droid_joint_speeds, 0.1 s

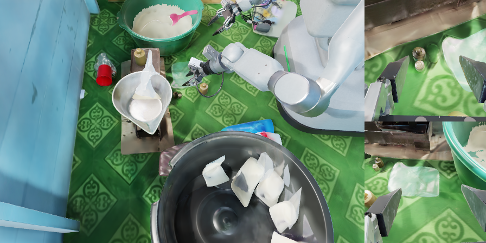R joints -41 25 -52 119 61 2 42, 381 -164 227, 73 24 -64, 31 -95 0, 72. L joints 28 -55 55 -88 -78 9 -44, 494 68 118, 63 -15 -76, -23 -97 1, 58. Camera 483 774 1015, 2 -47 -88, -100 -5 1

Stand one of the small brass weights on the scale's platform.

[0.00, 0.00, 0.00, 0.00, 0.00, 0.00, 0.00, 0.29, 0.08, -0.09, 0.02, 0.17, 0.09, -0.18, -0.01, 0.51]
